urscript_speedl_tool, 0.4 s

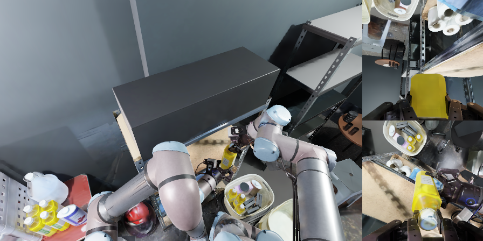R 233 742 487, -32 93 20, -52 0 -85, 33. L 234 907 486, 64 31 70, -74 0 68, 54. Camera 989, -1 75 66, 100 2 0

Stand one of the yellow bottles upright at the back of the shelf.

speedl(in_tool([0.001, -0.001, 0.001, -0.01, -0.01, 0.00]), a=5) # right
rq_move(43) # right
speedl(in_tool([0.001, 0.000, 0.002, 0.00, 0.00, 0.00]), a=5) # left
rq_move(213) # left
